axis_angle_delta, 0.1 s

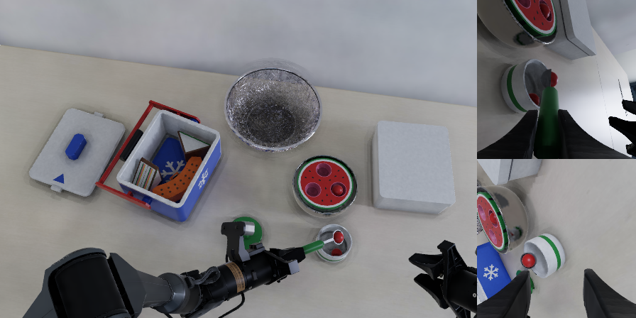R 277 -291 112, 46 57 -68, -56 -41 -72, 40. L 273 -65 98, 55 -74 -38, -16 -54 83, 16. Camera 8 -3 963, 45 7 -89, 16 -99 0

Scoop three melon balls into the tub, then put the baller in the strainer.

right position: 0.0 0.0 0.0; rotation: -0.35 -0.94 0.03 0.1; gripper: 4.0
left position: 0.2 0.1 -1.1; rotation: 0.55 -0.76 -0.33 13.1; gripper: 0.1
